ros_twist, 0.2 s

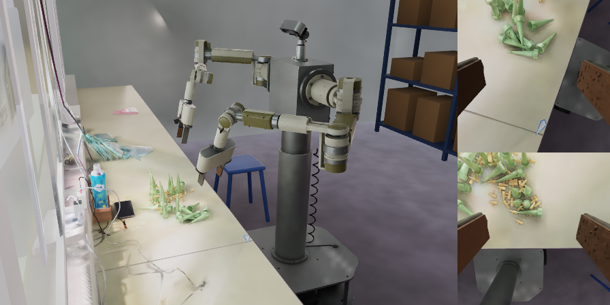R 497 -204 261, 21 -1 -98, 0 -100 0, 84. L 492 224 232, 5 -48 -87, -93 -35 14, 84. Camera 941 1679 888, -32 -88 -34, -94 34 0

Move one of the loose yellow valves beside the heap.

right_twist: {linear: {x: 0.073, y: 0.211, z: -0.138}, angular: {x: 0.01, y: -0.25, z: 0.03}}
right_gripper: {position: 0.084}
left_twist: {linear: {x: 0.089, y: -0.148, z: -0.139}, angular: {x: -0.40, y: -0.34, z: -1.08}}
left_gripper: {position: 0.084}
